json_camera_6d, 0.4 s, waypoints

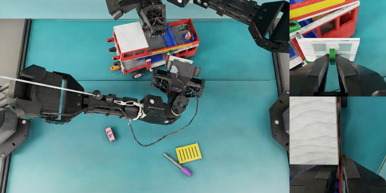R 7 -208 776, -10 35 93, -31 -90 31, 3. L 113 -95 808, 24 -69 68, 97 25 -8, 6. Camera 809, -1 -29 -96
{"right": {"position": [0.007, -0.208, 0.776], "rotation": [-0.945, 0.257, -0.201, -0.310, -0.900, 0.306], "gripper": 0.003}, "left": {"position": [0.113, -0.095, 0.808], "rotation": [0.112, -0.677, -0.727, 0.965, 0.248, -0.082], "gripper": 0.006}}

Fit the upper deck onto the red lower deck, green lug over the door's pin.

{"right": {"position": [0.011, -0.206, 0.776], "rotation": [-0.941, 0.274, -0.198, -0.324, -0.895, 0.305], "gripper": 0.000}, "left": {"position": [0.113, -0.095, 0.808], "rotation": [0.112, -0.677, -0.728, 0.965, 0.248, -0.082], "gripper": 0.000}}
